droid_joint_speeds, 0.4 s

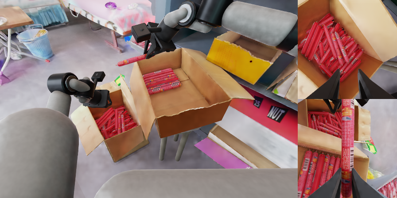R joints -64 35 -51 -108 1 19 -63, 537 60 598, 19 53 -83, 78 43 45, 14. L joints 3 28 13 -128 47 89 2, 502 240 384, 46 -26 -85, -19 -96 19, 25. Torso joints 127. Base. Camera 64 58 864, 69 0 -72, -1 -100 0

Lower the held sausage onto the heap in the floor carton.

[0.03, -0.34, -0.04, 0.26, -0.32, -0.21, 0.14, 0.94, -0.14, 0.52, 0.08, -0.04, 0.20, -0.10, -0.49, 0.70, 0.000, 0.000, 0.000, 0.003]
